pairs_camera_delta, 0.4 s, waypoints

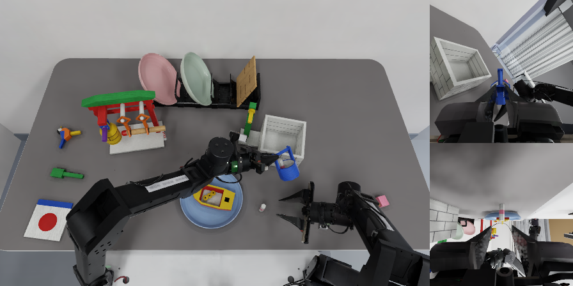R 196 193 810, -84 1 54, -27 86 -43, 41. L 163 40 770, 94 -12 32, 34 16 -93, 14. Camera 880, 1 -45 -89

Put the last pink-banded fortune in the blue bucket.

R: position x=-47 y=+1 z=+28 rotation rx=-0.8 ry=-0.4 rz=-0.4 grip=+1 | L: position x=+0 y=+0 z=+0 grip=-14
